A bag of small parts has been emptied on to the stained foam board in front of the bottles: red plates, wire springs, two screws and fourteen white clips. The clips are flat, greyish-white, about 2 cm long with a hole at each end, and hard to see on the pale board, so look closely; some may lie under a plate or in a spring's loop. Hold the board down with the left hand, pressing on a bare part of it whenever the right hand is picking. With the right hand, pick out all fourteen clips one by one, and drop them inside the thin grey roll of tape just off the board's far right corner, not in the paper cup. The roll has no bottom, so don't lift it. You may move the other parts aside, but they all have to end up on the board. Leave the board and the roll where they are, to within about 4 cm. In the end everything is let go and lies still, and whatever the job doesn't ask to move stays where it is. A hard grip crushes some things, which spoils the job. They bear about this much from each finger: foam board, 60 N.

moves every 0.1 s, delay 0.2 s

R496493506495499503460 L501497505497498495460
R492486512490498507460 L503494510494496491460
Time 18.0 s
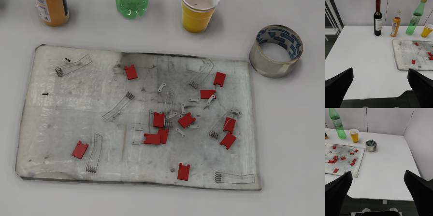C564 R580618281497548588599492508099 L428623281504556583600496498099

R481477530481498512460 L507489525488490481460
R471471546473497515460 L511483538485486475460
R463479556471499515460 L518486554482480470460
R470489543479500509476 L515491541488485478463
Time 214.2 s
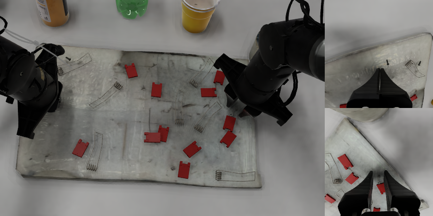C564 R546675340491599508573512433019 L467674338512596525522473594000

R498505499 L493515490495499502500
R499505499 L493515490495499502500
R499505499 L493515490495499502500
R499505499 L493515490495499502500
R499505499 L493515489495499502500
R499505499 L493515490495499502500
R499506499500499499481 L493515490495499502500
R499507499500499499481 L493515489495499502500
R497506501500500500493 L493515489495499502500
R498507499499500500495 L493515490495499502500
R498506499499500500495 L493515490495499502500
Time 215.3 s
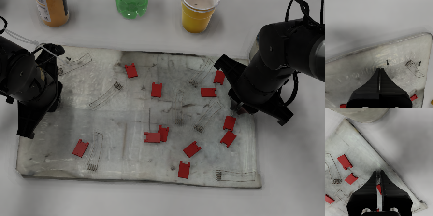C564 R546675340492599509574512434005 L467674338512596525522473594000

R498506499499500499495 L493515490495499502500
R498506499 L493515489495499502500
R498506499 L493515489495499502500
R498506499 L493515489495499502500
R498506499 L493515489495499502500
R498498499 L493515490495499502500
R499490499 L493515490495499502500
R504471505500498499495 L493515489495499502500
R508452512500496498495 L493515489495499502500
R522449533502490496495 L493515490495499502500
R537455551503486494495 L493515490495499502500
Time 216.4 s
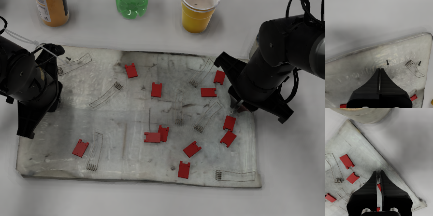C564 R546672341492599508575511434005 L467674338512596525522473594000

R548472562503484493495 L493515489495499502500
R552486564501484492495 L493515489495499502500
R541510549500487494495 L493515490495499502500
R530528533499491495495 L494515489495499502500
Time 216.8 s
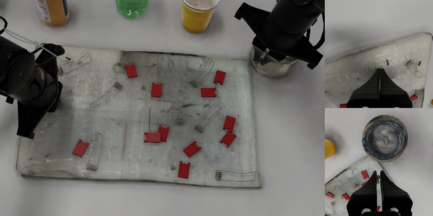C564 R556660359495599512583511445005 L467674338512596525522473594000

R515531515499495497495 L493515489495499502500
R507525507 L493515490495499502500
R503510505501499499514 L493515490495499502500
R503501503501500499509 L493515489495499502500
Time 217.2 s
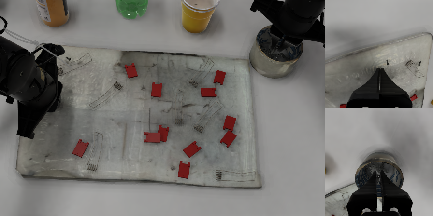C564 R565669368498600509588506453005 L467674338512596525522473594000

R503497501501500499505 L493515489495499502500
R503496502 L493515490495499502500
R503496502 L493516490495499502500
R503495501 L493516489495499502500
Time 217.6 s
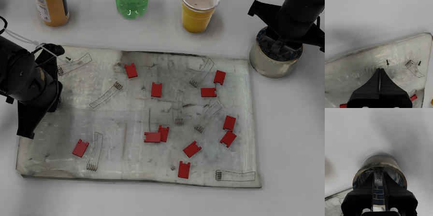C564 R565672369498600509588506454014 L467674338512596525522473594000

R502496501 L493515489495499502500
R501496501 L494515490495499502500
R501496501 L493516490495499502500
R501496500 L493515490495499502500
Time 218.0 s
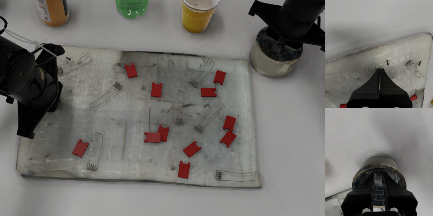C564 R565672369499600510589506454014 L467674338512596525522473594000

R500497500 L493515489495499502500
L493515489495499502500
L493515489495499502500
L493515489495499502500
